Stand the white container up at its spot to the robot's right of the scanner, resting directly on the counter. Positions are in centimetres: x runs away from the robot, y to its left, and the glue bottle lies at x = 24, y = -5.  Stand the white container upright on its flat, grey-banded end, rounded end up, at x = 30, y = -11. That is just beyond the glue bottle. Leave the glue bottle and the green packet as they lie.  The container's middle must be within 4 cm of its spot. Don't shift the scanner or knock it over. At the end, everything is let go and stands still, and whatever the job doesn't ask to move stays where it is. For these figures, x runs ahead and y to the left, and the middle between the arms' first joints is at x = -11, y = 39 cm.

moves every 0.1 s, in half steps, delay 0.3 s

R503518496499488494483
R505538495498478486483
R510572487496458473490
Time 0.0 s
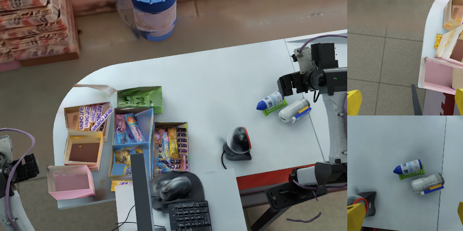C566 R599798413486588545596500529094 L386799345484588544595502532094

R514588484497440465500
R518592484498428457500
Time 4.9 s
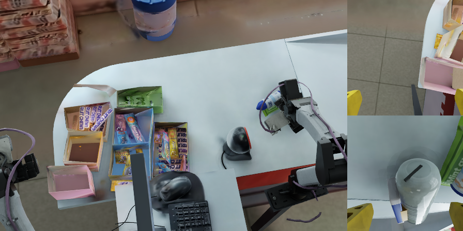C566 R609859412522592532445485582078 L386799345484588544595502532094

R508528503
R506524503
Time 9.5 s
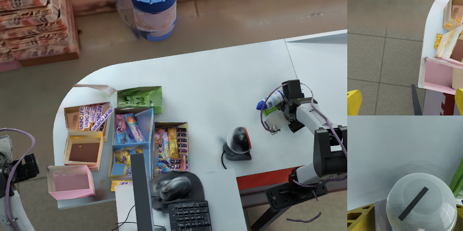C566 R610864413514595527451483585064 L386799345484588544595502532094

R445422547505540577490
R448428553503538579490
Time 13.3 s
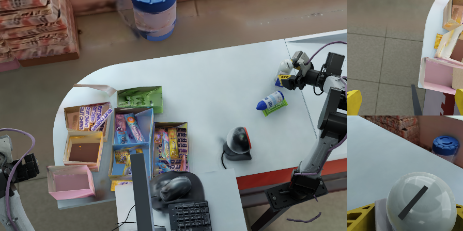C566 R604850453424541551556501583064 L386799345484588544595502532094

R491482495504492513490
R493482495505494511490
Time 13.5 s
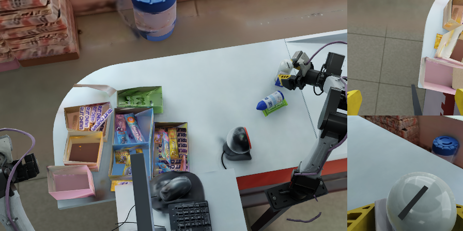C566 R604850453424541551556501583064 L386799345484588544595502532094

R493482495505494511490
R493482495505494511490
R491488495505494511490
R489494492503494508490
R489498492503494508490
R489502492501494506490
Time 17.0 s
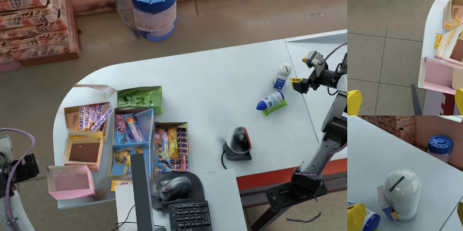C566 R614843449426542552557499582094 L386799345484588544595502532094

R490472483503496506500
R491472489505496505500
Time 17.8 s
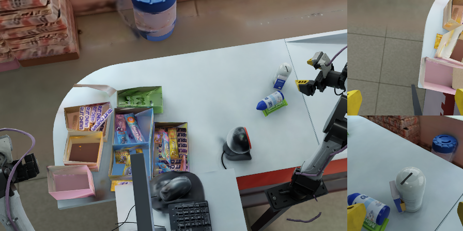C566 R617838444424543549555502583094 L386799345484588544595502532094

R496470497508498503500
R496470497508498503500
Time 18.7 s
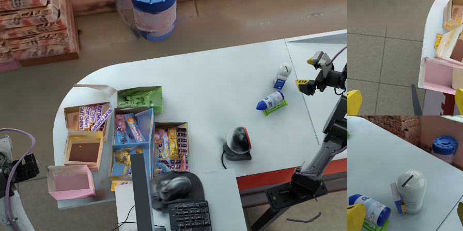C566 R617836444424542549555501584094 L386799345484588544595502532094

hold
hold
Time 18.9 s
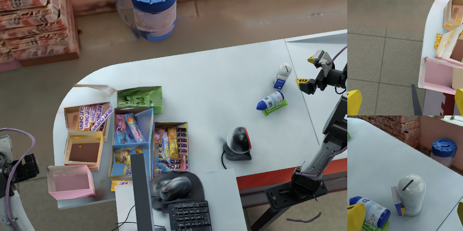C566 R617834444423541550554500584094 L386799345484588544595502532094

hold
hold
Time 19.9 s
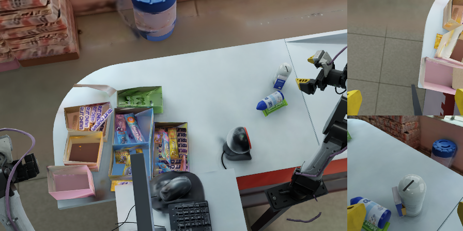C566 R617834444423541550554500584094 L386799345484588544595502532094

done
